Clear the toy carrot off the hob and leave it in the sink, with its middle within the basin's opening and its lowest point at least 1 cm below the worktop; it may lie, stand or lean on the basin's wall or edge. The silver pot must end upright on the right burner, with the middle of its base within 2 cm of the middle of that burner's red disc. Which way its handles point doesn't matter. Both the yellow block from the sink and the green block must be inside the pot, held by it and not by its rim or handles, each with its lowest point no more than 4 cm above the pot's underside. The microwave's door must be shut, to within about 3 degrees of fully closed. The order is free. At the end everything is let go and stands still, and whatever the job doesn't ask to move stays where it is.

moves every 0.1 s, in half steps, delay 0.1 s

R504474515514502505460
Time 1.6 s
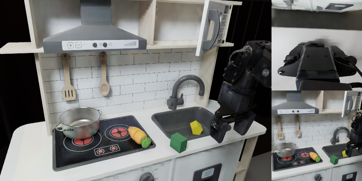C522 R547556332499599511409503459051

R506444536528506511460
R510412553543506513470
R512394565554506516488
R513382571561504519500
R513380571563504518500
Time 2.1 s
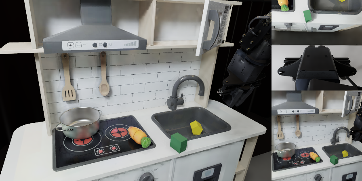C522 R549536343489589544408507462005

R508392568559504517500
R503406565554500516500
R497430559534498511500
R496448553516502504500
R481466559505500503500
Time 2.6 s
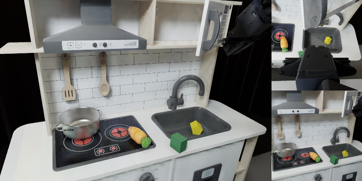C522 R550516358482567572407511466004

R470476564
R449486564502494506500
R434492562502492508500
R431492565502494508500
R434494568502496508500
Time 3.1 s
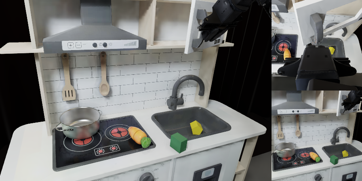C522 R538513371476567570408507462004

R438496571502498508500
R441496572500500508500
R452498567500502506500
R462502558499502504500
R474502542
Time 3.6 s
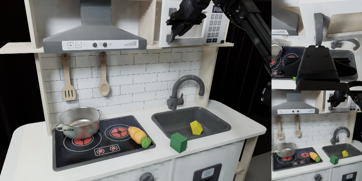C522 R525512386472566570408502462004

R480498534501502502500
R486498526
R488500524499502504500
R494498514
R496498507
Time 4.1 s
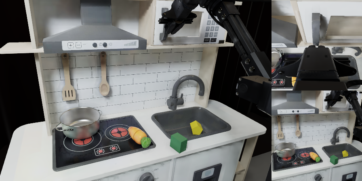C522 R523512392473566570407501464004

R497498505
R497498505
R499498504
R499496502
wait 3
R506500478
R516502452
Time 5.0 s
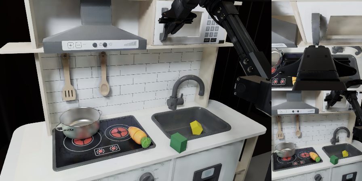C522 R523514391474568569407500464004

R510522439500496500540
R502534433502496499540
R486570435485488490534
R471598438469480479515
R465612447469480479506
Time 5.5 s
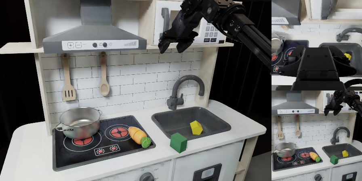C522 R520533379474579556410501457050

R461618455470482481500
R459620457470482481500
R458622460470482481500
R460616461468482482500
R462608461468480482500
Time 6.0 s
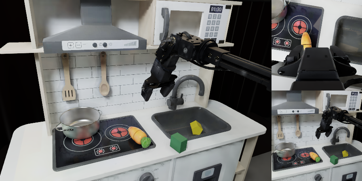C522 R511562369482594528417501444050

R470588473478488489500
R477574484488494495500
R485550492
R491532496
R495514497
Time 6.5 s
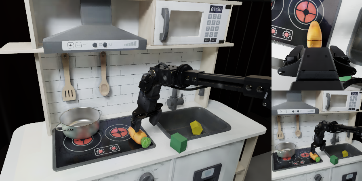C522 R507575367486597521420501441050

R498504494
R499498496
R499498496
R497498497
R497498497
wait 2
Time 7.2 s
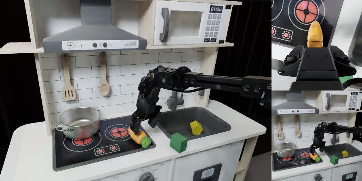C522 R507576367485597521420500441050

hold
R494518502502500501500
R488536503
R490540503
R493540506
R496534507
R498530507
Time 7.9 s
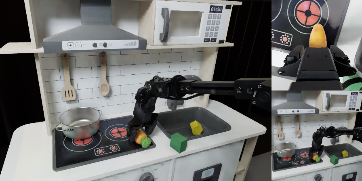C522 R505584368484596522420500440050

R499518504500500500460
R501508502500500500460
R502502501500500500463
R502502501500500500466
R502500501500500500467
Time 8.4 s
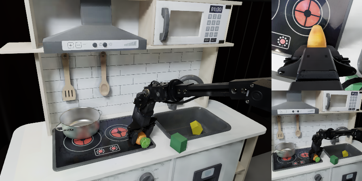C522 R504586368483596522420500440034

R500500500500500500467
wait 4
R504468505502502501490
R506436509
R532442520500506500490
R552452538502512501490
R587486561501532498490
R606508579499550498490
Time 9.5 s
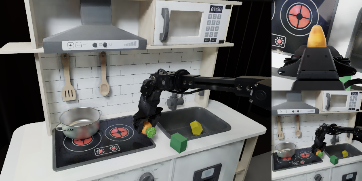C522 R515578376486596523413499451034

R618522584499552498490
R620528581499548498490
R609540572499544496490
R598548564499542496490
R565564540497522497490
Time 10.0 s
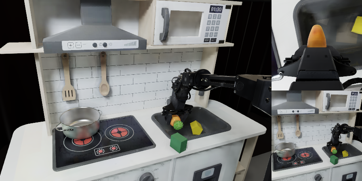C522 R538586391495597526401499485034

R538576519495504497490
R518570504
R508562500498500499490
R504544501
R504530501
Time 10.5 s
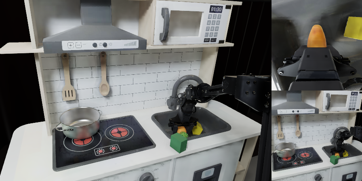C522 R542600395497596526401500488034

R502514501
R502506501
hold
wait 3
R502500499501500498514
R502498499502500499513
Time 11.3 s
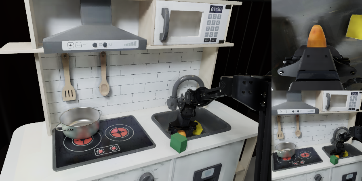C522 R542602395497596526401500488040

R500498500500498500511
hold
hold
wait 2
R498464499502498501500
R493428496505496503500
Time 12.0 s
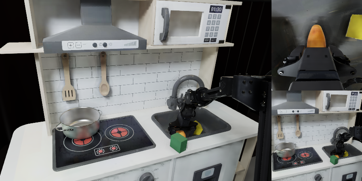C522 R542600394497597525401500487045

R477410485504494501500
R463400477504490501500
R442418470504470499485
R423436467505450496485
R395454458505434495491
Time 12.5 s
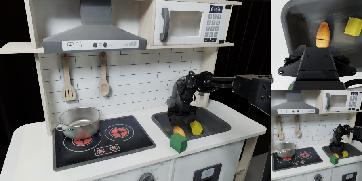C522 R532582389493596526407503464032

R375462451507424494500
R361474447505420495500
R359484447502422493500
R359486447502422491500
R361486445504422491500
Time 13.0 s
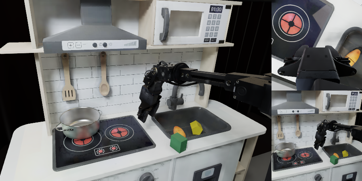C522 R500574378482595524451512414032

R363488446504424491500
R367486447504424491500
R386492454502428491500
R401496456500434492500
R427502468500452494500
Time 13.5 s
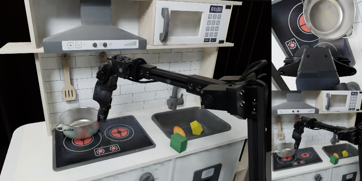C522 R474570370477596516507518402032

R444504476499466496500
R462508481497484497500
R472508487497500497500
R485508490
R492504494
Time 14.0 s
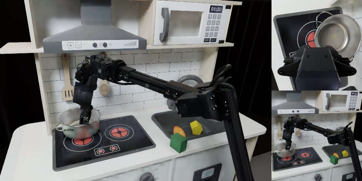C522 R465570367476596512521517404032

R499502496
hold
R498502494
R498502494
R499502496
hold
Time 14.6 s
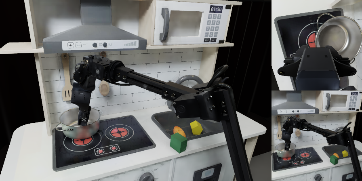C522 R465570367477597512521517404032

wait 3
R494522502
R491542505
R489548505
R488544503
R489534505
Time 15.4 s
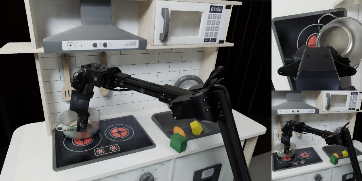C522 R463578367477597511521516404032

R491528505
R493518504501500502469
R497508503501500502469
R496502501502500501482
hold
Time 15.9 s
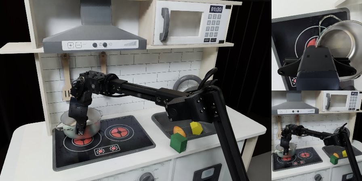C522 R462581368477597511521516404006

hold
hold
hold
hold
hold
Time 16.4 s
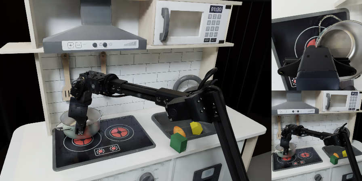C522 R462581368477597512521517404006

hold
R505474503
R509446504501502502496
R541450505501508502495
R567454511503514503495
R595460507505520505495
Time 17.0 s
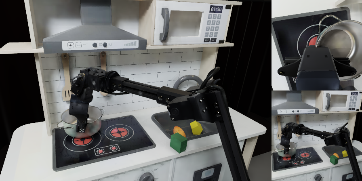C522 R469577365479597510519514403006

R614472506505526505495
R605480505505524505495
R586484504505520505495
R553500504505510505496
R528510505505502503496
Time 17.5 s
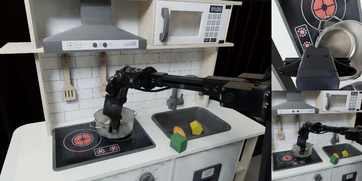C522 R489578365480597514504515401006

R514516505
R505518505
R502506506
R502496506
R503496503
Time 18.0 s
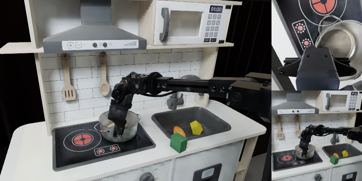C522 R489581365479597515504516401006

R503496503
R504494505
R504494505
R503496503
R501496502
R501496502
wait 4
R499500498498500501522
R500500500498500501522
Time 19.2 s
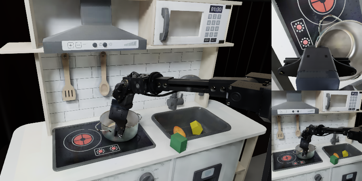C522 R490581366479597515504517401010

R500500500500500500516
hold
hold
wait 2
R504474499
R508446498501500502500
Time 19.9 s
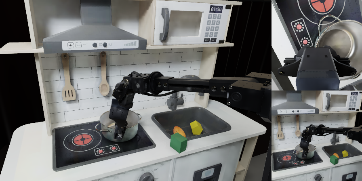C522 R490578366479597515504516401026

R523442494501506502523
R535450492501510502523
R560474492495532505513
R581492492490554509500
R611502490489572511500
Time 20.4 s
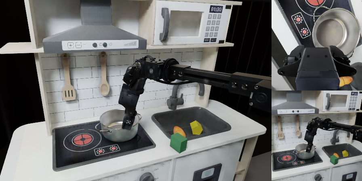C522 R504571364481596518477513404048

R625506489489580513500
R623504487492576515500
R611504488494570514500
R584504489493558512500
R561504494494550510500
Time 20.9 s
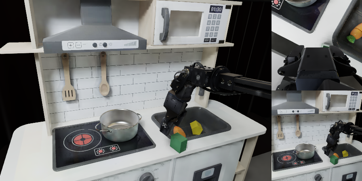C522 R530573361483596520426501433048

R537506498497526505500
R522510498501506502500
R508506500
hold
hold
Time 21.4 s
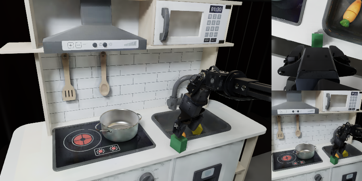C522 R534574361484596521420500440048

hold
R493524504498498501500
R488546508496496499500
R487552506495496497500
R487548506
R491538505
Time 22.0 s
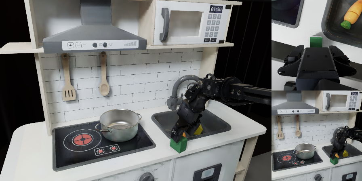C522 R533582363483596522420500440048

R493532504
R494520502498498501460
R498510499498498501460
R498504499498500501466
R498504499498500501476
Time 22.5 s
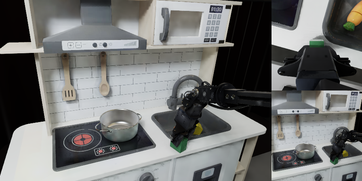C522 R533584364483596522421500439025

R498504499498500501476
R498504499498500501476
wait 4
R494468502502498499490
R490436503504498501490
R463428508502500499490
R438430517501504498490
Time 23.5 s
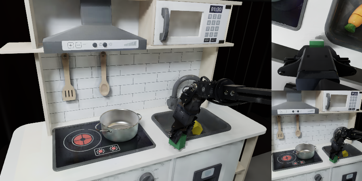C522 R529577364482596521420498440025

R404438522501512496490
R383448528499522496490
R377460527499520496490
R383470526498520494490
R408498521498518492490
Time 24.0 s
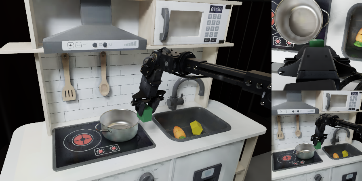C522 R502563372486596525410498457025

R426522518498514494490
R461556509498508492490
R483578507
R497570505
R505560503502500499490
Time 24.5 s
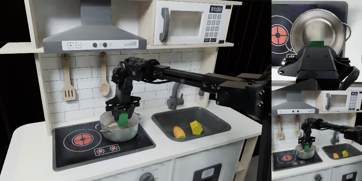C522 R492576374490597523408500462025

R503538503
R505524503
R504508505
R504500505
R504494505
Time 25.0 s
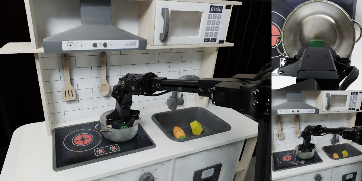C522 R492582374490597524408500461025

R504494505
R504494505
R504494505
R503494503
R501496504
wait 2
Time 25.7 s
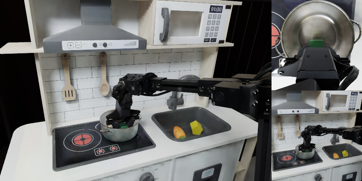C522 R492582374491596525408501461026

R500498500502500499514
R500500500500500500511
R500500500500500500509
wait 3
R503464497501502502500
R507428496504502505500
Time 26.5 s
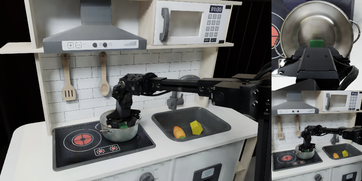C522 R492582374491597525408501462035

R529416500501504504500
R550414507501506502500
R577452523502514499517
R601482543506524500517
R617514555506528500510
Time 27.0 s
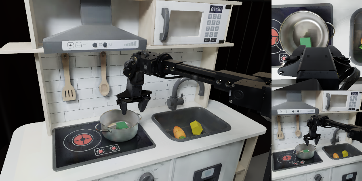C522 R507567379493595530404501472050

R622532560505526503500
R628544565502526501500
R626548567502528501500
R626548565502528501500
R625548563502526501500
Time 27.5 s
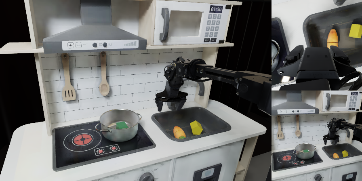C522 R534575394498593537400501491050

R621546562505524503500
R612544561505524503500
R589546546502520501500
R568546537502514501500
R538546517499506502500
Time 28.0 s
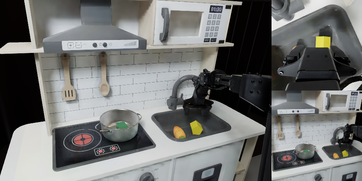C522 R559587407504592540400501508050

R518542505
R504524499
R500508500
R501504498
R501504498
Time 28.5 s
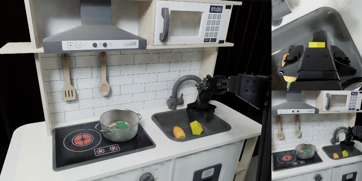C522 R560589408504591541400500508050

R499504498
R499504498
R501504498
hold
hold
hold
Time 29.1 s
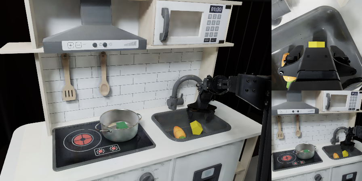C522 R560590408503591541400500508050

hold
R501522498498500499500
R505542496498502499500
R503548497
R504544499
R502534499
R502530499
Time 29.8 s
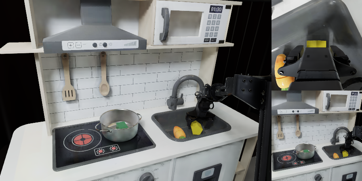C522 R560600408503592540400500508050

R502516501499502498460
R502506501499502498460
R500500500501500498461
R502500499501500498461
R502500499499500498461
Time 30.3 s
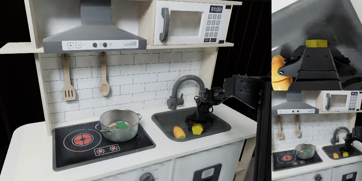C522 R561601408503592540400500508040

hold
hold
hold
hold
R489464499502498499490
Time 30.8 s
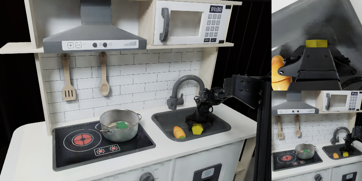C522 R561601408504592540400501508040

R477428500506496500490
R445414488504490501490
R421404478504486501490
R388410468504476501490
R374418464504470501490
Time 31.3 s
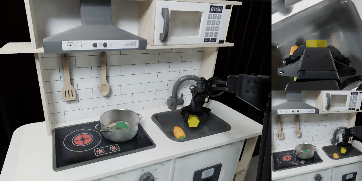C522 R546585402500592539400501499019

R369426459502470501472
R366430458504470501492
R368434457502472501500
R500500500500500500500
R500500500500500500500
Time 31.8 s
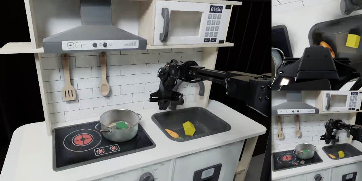C522 R524574396494591540401501483000

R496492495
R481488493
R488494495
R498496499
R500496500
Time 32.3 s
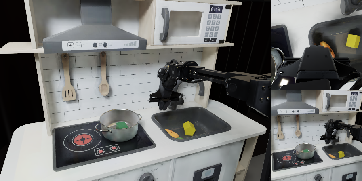C522 R524574396494592540402501482000

R518502504499496502540
R536514509499492502540
R541524514497468503540
R547528520498448501522
R554528525499434502509
R559530527499424504500
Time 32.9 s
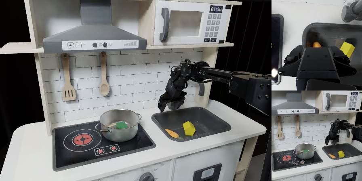C522 R531577399479592533417501444050

R566534528499422504500
R567536525499422504500
R558536522499426504500
R551534519497430503500
R537526513497444503500
